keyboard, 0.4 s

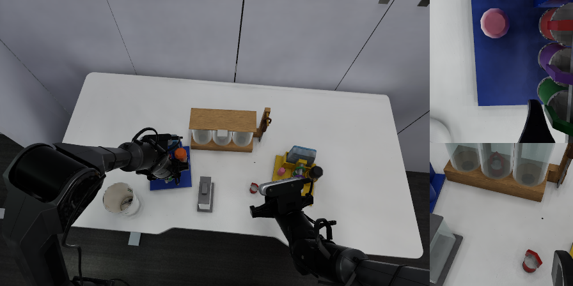R 139 653 181, -18 65 74, 97 2 22, 12. L -145 772 261, 0 99 15, 100 -1 9, 39. Camera 858, 0 91 42, 100 0 0

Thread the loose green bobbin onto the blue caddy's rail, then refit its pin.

R> a45 f6 w10 q5 x7 L> r24 s3
